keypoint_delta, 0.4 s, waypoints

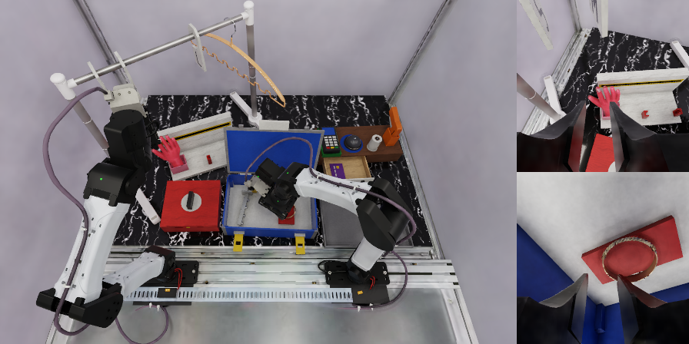R 83 890 359, -15 99 8, 50 1 87, 30. L -301 566 467, -29 25 92, 96 3 29, 24. Camera 947, 0 86 50, 100 0 0

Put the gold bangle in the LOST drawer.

R500522501494500498499500505 L500500500504500501496500499
